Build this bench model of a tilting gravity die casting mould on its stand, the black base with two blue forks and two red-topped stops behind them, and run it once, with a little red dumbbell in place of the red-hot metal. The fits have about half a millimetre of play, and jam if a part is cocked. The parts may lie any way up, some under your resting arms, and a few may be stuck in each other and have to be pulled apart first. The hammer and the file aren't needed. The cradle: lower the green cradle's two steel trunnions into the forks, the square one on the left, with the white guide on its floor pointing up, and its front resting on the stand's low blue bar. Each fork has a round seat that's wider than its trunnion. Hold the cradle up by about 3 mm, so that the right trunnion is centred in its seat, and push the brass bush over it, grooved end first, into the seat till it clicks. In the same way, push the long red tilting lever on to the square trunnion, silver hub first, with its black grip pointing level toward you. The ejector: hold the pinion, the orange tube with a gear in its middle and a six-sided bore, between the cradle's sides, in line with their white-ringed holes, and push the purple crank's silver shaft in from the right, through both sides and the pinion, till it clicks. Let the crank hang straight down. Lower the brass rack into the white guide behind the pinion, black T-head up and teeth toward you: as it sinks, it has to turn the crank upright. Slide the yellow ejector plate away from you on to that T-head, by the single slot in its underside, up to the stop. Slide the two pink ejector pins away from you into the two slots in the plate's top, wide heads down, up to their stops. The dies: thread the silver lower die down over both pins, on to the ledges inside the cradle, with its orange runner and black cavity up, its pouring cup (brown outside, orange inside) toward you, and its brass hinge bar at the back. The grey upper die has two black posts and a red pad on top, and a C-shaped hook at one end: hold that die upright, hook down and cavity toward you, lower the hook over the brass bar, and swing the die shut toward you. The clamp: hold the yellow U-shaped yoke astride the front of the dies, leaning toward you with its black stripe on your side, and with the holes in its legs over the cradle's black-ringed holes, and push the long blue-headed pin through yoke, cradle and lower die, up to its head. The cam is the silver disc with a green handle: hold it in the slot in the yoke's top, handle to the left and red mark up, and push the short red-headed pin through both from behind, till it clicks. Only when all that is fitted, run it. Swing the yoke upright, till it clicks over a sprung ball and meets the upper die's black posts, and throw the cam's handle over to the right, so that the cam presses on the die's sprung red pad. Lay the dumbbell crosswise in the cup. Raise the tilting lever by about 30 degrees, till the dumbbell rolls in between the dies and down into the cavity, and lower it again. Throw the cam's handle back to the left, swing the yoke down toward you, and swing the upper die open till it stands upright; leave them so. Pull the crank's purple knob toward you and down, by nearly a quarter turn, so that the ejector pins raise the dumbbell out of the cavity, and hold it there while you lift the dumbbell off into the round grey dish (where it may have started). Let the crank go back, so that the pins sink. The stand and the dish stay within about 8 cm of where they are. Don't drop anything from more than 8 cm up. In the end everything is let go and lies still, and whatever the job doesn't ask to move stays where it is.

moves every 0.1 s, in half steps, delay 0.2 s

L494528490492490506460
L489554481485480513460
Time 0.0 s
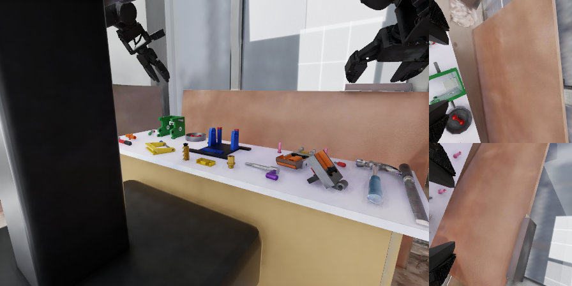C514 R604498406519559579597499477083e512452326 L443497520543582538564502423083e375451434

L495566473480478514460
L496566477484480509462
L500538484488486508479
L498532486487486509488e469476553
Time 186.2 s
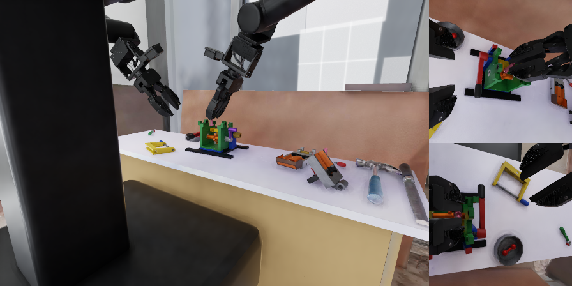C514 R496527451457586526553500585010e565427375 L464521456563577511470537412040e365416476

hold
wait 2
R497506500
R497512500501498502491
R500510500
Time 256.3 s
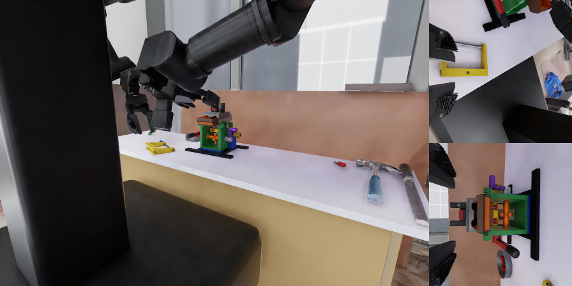C514 R495516440547544576414502552081e532455353 L436541456541572444415506447033e377422481

L504510492
L505510493
L504510492
L505510490
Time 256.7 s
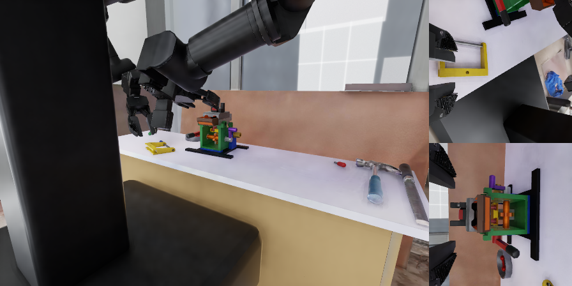C514 R495516440547544576414502552081e532455353 L437543455540572443415506448033e379424481

L505512493497500500500
L505512493
L504510492
L505508490
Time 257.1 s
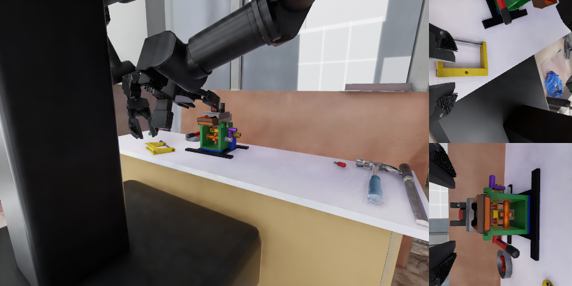C514 R495516440547544576414502552081e532455353 L437545454540572443415505448033e380425480

L505510493
L505510493
L505508493
L505508490
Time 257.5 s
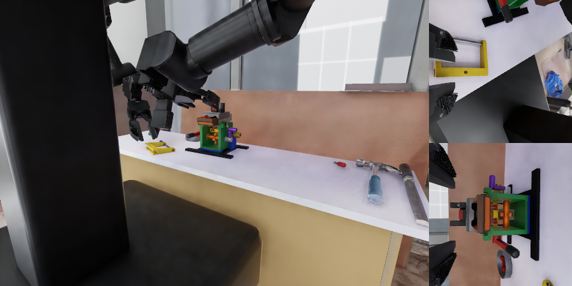C514 R495516440547544576414502552081e532455353 L438547453540571442415505448033e382427480

L505510490
L505510490
L506510492
L506510492
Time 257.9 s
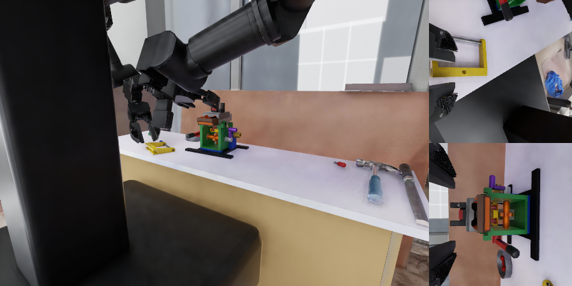C514 R495516440547544576414502552081e532455353 L439548451540571442415505448033e383428480

L506510492
L505510490
L505510490
L506510492
